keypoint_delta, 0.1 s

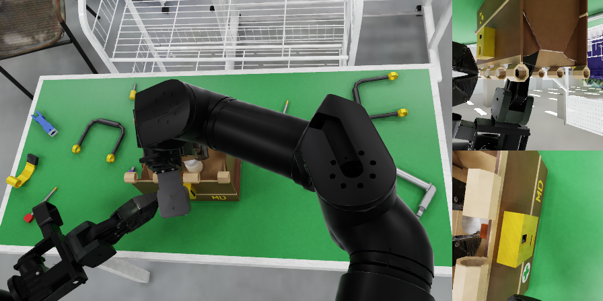R -208 793 354, -2 97 25, -99 1 -12, 31. L -249 717 243, 82 0 57, 1 -100 -2, 0. Camera 915, -15 90 41, 99 16 0

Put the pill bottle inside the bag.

R500503501467500496530499504 L500500500
